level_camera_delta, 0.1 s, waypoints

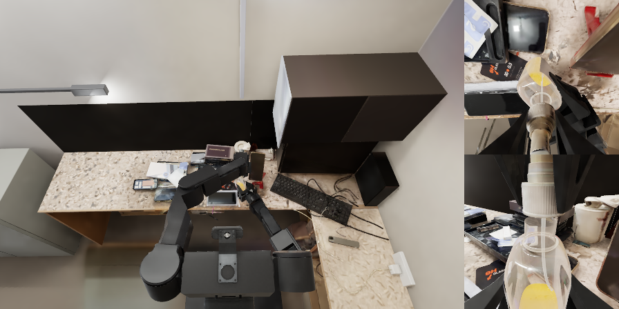R 22 1248 662, -52 0 85, 85 -1 52, 43. L 23 1172 666, 0 100 -1, 100 0 -5, 27. Camera 1310, -2 82 57, 100 2 0

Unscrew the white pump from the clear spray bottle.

R500503500500500500488 L501500499500501500487
